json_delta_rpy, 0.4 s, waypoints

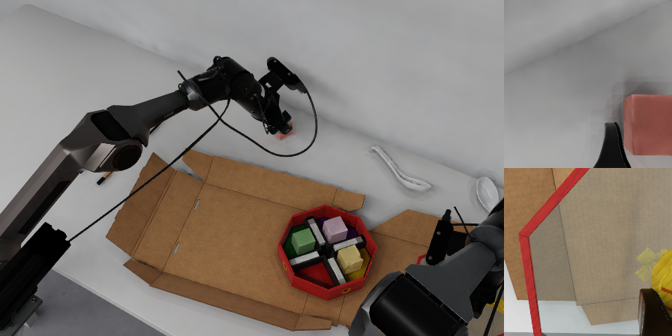R 326 -417 118, 4 -1 -100, 100 5 4, 24. L 576 43 47, 46 -24 -85, -47 -88 0, 54. Camera -201 -297 984, 54 28 -79, 46 -89 0

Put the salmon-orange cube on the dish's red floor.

{"right": {"position": {"x": -0.1, "y": 0.1, "z": 0.2}, "rotation": {"roll": -0.1, "pitch": 0.0, "yaw": 0.0}, "grip": 0.10}, "left": {"position": {"x": 5.8, "y": -2.4, "z": -12.5}, "rotation": {"roll": -0.3, "pitch": -0.7, "yaw": 0.0}}}
